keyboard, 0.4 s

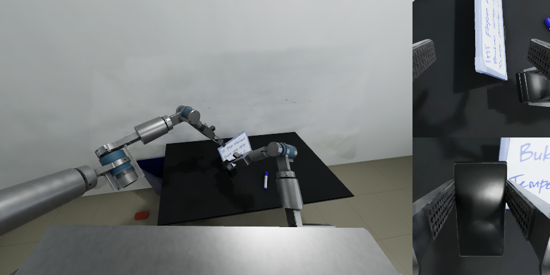R 135 702 473, -38 85 36, 73 4 68, 50. L 87 620 586, 54 81 24, 63 -20 -76, 92. Base. Camera 841, 0 70 72, 100 0 0

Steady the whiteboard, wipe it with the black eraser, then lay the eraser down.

R> a65 f71 s37 k12 q2 l10 x40
